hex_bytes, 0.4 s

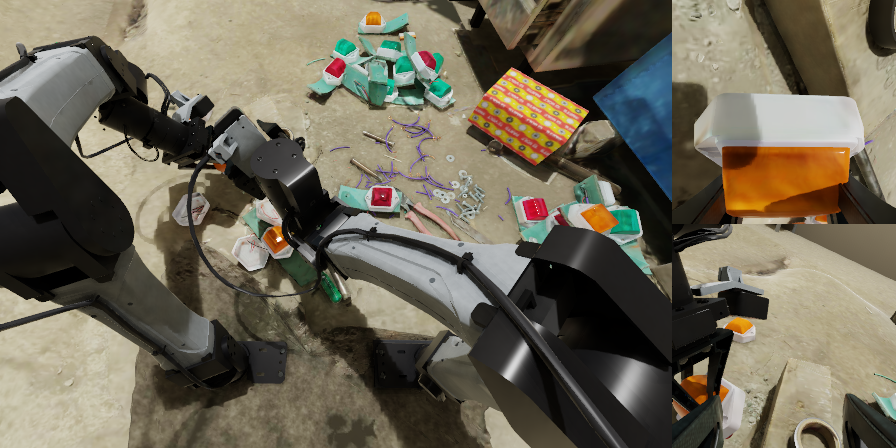R -142 355 291, -56 17 82, 74 -34 58, 60. L -232 457 320, 51 85 11, 86 -51 -7, 43. Camera 563, 1 93 37, 100 -1 0

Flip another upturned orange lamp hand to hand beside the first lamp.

7A86928BA74380C76861B8A58136E78BF8D74ECFFF
